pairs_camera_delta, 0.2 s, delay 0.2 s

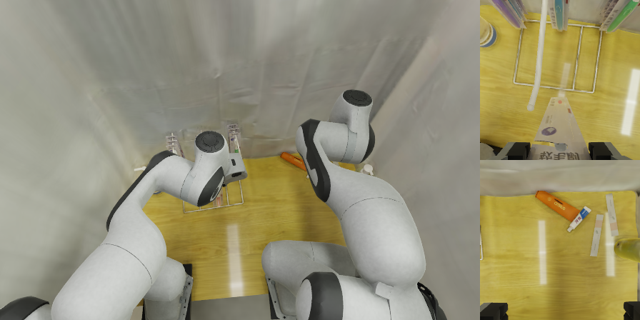R 287 -12 891, 1 49 87, 100 -7 3, 78. L -79 84 881, -3 46 89, 96 -23 15, 41. Camera 1126, -1 -48 -88

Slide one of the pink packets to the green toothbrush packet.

R: rotation rx=+0.0 ry=-0.1 rz=-0.1 | L: position x=+85 y=-16 z=+1 rotation rx=-1.3 ry=+2.0 rz=-0.6 grip=-4
